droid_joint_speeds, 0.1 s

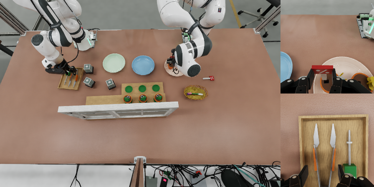R joints 15 -8 -24 -170 -11 167 7, 340 -561 66, 8 -1 -100, -9 -100 0, 62. L joints 77 -71 -92 -123 -64 57 -164, 263 263 145, -71 -7 -70, -7 100 -4, 39. Camera 823 26 935, -33 -2 -94, 0 100 -2

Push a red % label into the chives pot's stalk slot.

[0.00, 0.00, 0.00, 0.00, 0.00, 0.00, 0.00, 0.30, -0.01, -0.19, 0.05, -0.01, -0.10, -0.10, 0.05, 0.67]
